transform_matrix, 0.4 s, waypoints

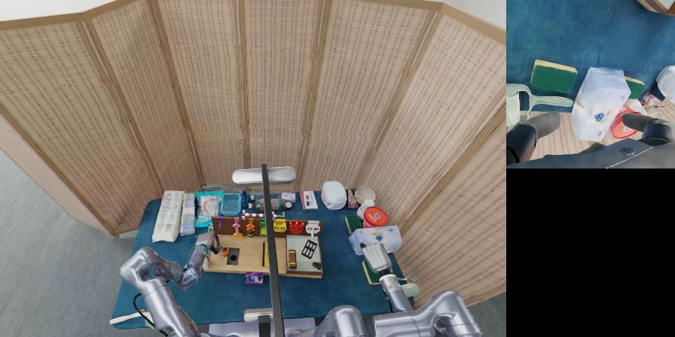R 309 -471 246, 39 -18 -90, 88 37 30, 64, tips -15 87 132, -23 144 135, -28 81 85, -45 82 78, -63 85 73. L 433 188 133, -1 -56 -83, 99 11 -9, 10, tips -6 95 113, 14 112 143, 16 84 79, 34 90 74, 51 88 66. Camera -105 22 1252, 69 -2 -73, -5 -100 -2
right matrix: -0.283 0.877 0.388 0.309 0.909 0.374 -0.183 -0.471 -0.306 0.301 -0.903 0.246; gripper: 0.064; thumb: -0.015 0.087 0.132; index: -0.023 0.144 0.135; middle: -0.028 0.081 0.085; ring: -0.045 0.082 0.078; little: -0.063 0.085 0.073
left matrix: -0.142 0.990 -0.012 0.433 0.824 0.111 -0.556 0.188 -0.549 -0.089 -0.831 0.133; gripper: 0.010; thumb: -0.006 0.095 0.113; index: 0.014 0.112 0.143; middle: 0.016 0.084 0.079; ring: 0.034 0.090 0.074; little: 0.051 0.088 0.066

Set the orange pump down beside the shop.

right matrix: -0.284 0.876 0.390 0.309 0.909 0.376 -0.182 -0.471 -0.306 0.302 -0.903 0.246; gripper: 0.069; thumb: -0.015 0.088 0.131; middle: -0.028 0.082 0.085
left matrix: 0.162 0.980 -0.115 0.329 0.839 -0.198 -0.506 0.169 -0.519 -0.015 -0.855 0.115; gripper: 0.000
